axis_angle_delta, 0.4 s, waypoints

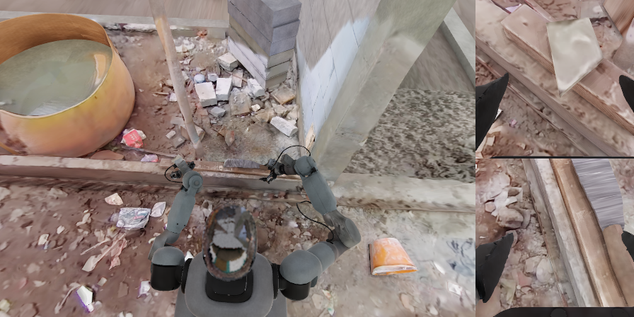R 574 -131 406, 21 65 -73, 95 -30 1, 92. L 584 349 397, 58 45 -68, 63 -78 2, 92. Camera -84 -22 1681, 50 2 -86, 6 -100 1

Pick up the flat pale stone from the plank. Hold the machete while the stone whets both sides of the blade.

right position: 5.5 1.1 1.4; rotation: -0.14 0.11 0.98 12.8
left position: 5.1 0.9 0.8; rotation: -0.03 0.18 0.98 10.9
